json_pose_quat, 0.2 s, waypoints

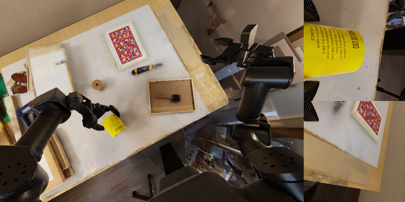R 482 -429 146, 75 32 -57, 40 -92 1, 105. L 331 219 39, -62 -18 -77, -28 96 0, 105. Camera 286 -19 701, 10 -5 -99, -42 -91 0
{"right": {"position": [0.482, -0.429, 0.146], "rotation": [0.091, -0.868, -0.183, -0.453], "gripper": 0.105}, "left": {"position": [0.331, 0.219, 0.039], "rotation": [0.338, 0.133, -0.930, 0.048], "gripper": 0.105}}

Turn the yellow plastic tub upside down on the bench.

{"right": {"gripper": 0.102}, "left": {"position": [0.330, 0.218, 0.035], "rotation": [0.335, 0.137, -0.931, 0.050], "gripper": 0.102}}
